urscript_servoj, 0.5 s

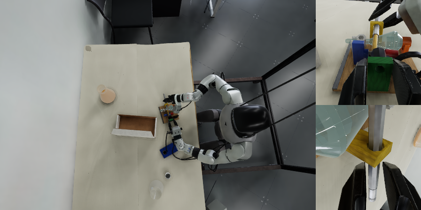R joints -23 -54 37 -18 -48 44 41, 337 -219 39, 78 -11 -62, 63 11 77, 18. L joints -46 15 -46 46 -36 -21 -40, 314 -85 38, 18 -98 -10, -98 -18 1, 24. Camera 417 89 1143, -2 -25 -97, -100 10 0
servoj([-0.4043, -0.9355, 0.6375, -0.3064, -0.8314, 0.7721, 0.7072]) # right
rq_move(201) # right
servoj([-0.8009, 0.2601, -0.8070, 0.8045, -0.6211, -0.3749, -0.7042]) # left
rq_move(182) # left

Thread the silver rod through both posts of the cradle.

servoj([-0.3735, -0.9732, 0.5862, -0.2850, -0.7561, 0.6884, 0.6556]) # right
rq_move(202) # right
rq_move(219) # left
